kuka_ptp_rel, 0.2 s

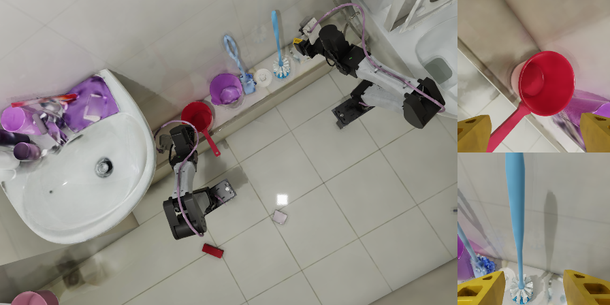R joints 14 52 28 -6 0 0, 304 -274 423, 84 21 -49, 25 -97 0, 44. L joints -17 73 23 -8 -10 -68, 271 300 282, 56 2 -83, 68 -59 44, 66. Camera -105 62 1665, 16 8 -98, -53 -83 -16

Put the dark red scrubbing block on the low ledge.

R: GRIP(44.7)
L: PTP_REL {A1 3.96, A2 -0.64, A3 -2.42, A4 1.76, A5 2.15, A6 0.81}
L: GRIP(71.5)
